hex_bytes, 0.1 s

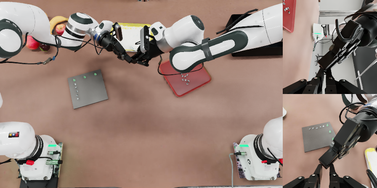R -47 840 491, -71 71 -2, -2 0 100, 18. L -71 841 492, 72 0 -69, 0 -100 0, 9. Camera 1045, -1 94 35, 100 1 0

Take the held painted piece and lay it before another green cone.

7FC800803800800800BE08047FB7FA800800800FF5
